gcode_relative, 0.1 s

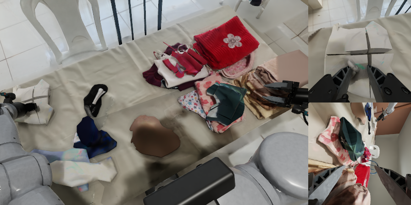R 180 -523 182, 72 54 -42, 35 25 91, 74. L 626 416 58, 48 -8 -88, -19 -98 -1, 32. Camera 103 31 824, 35 -18 -92, -45 -89 0

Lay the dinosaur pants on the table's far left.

T2 G91 G1 X0.2 Y-0.4 Z0.1 A0.0 B0.0 C0.0 S0.0
